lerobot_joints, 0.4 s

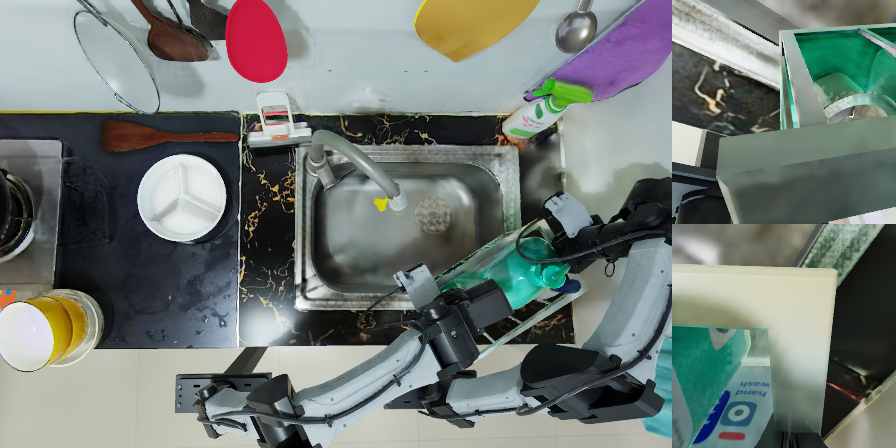R joints -36 122 113 -88 -3 -69, 314 -448 140, -5 11 -99, 53 -84 -12, 3. L joints -64 128 122 -73 11 -95, 182 -215 132, -9 -25 -96, 51 -84 17, 3. Camera 301 0 873, 8 -2 -100, -1 -100 2
{"right_j1.pos": -36.0, "right_j2.pos": 121.6, "right_j3.pos": 113.3, "right_j4.pos": -88.1, "right_j5.pos": -3.1, "right_j6.pos": -68.6, "right_grip.pos": 3, "left_j1.pos": -64.0, "left_j2.pos": 128.3, "left_j3.pos": 121.7, "left_j4.pos": -72.6, "left_j5.pos": 11.1, "left_j6.pos": -95.3, "left_grip.pos": 3}

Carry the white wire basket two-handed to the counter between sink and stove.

{"right_j1.pos": -37.1, "right_j2.pos": 114.0, "right_j3.pos": 103.6, "right_j4.pos": -84.9, "right_j5.pos": -4.7, "right_j6.pos": -59.7, "right_grip.pos": 0, "left_j1.pos": -59.3, "left_j2.pos": 125.4, "left_j3.pos": 119.9, "left_j4.pos": -75.8, "left_j5.pos": 12.8, "left_j6.pos": -80.1, "left_grip.pos": 0}
